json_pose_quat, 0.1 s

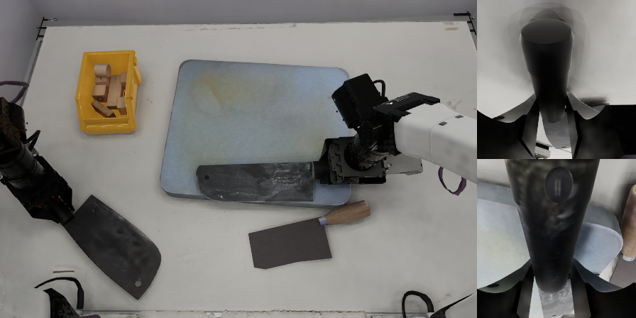R 306 -146 53, 14 3 -99, -99 -3 -14, 39. L 232 391 19, -7 6 -100, 71 -69 -9, 31. Camera 1 8 736, 43 3 -90, 1 -100 -3
{"right": {"position": [0.306, -0.146, 0.053], "rotation": [0.058, -0.718, 0.692, -0.041], "gripper": 0.039}, "left": {"position": [0.232, 0.391, 0.019], "rotation": [0.042, -0.920, -0.389, 0.018], "gripper": 0.031}}

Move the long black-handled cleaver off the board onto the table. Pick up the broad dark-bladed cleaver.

{"right": {"position": [0.301, -0.150, 0.103], "rotation": [0.048, -0.719, 0.693, -0.033], "gripper": 0.000}, "left": {"position": [0.233, 0.391, 0.098], "rotation": [0.038, -0.920, -0.389, 0.017], "gripper": 0.000}}
